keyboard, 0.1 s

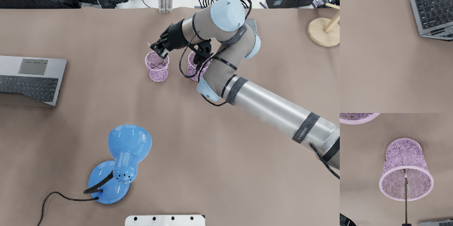R -49 630 472, -64 73 24, -35 0 -94, 1. L -827 569 217, -9 100 0, 94 8 -32, 87. Camera 796, 1 94 34, 100 -1 0

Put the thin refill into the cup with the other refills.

R> f5 x1
